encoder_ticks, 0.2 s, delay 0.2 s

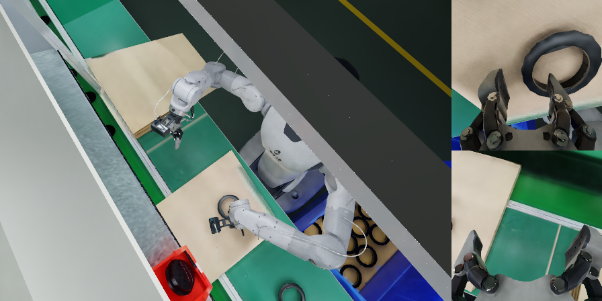R joints -71 -19 103 -121 -11 12 78, 453 -347 287, 78 22 -58, 27 -96 1, 126. L joints -5 -60 14 -100 -18 39 -63, 416 82 71, 13 -6 -99, -41 -91 0, 59. Camera 462 89 1239, -19 -24 -95, -78 63 0
1245,1836,3225,667,1918,2187,2931,126,1986,1366,2209,915,1845,2497,1329,59

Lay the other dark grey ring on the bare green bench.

1245,1836,3225,667,1918,2187,2931,126,2026,1355,2223,929,1858,2494,1365,56
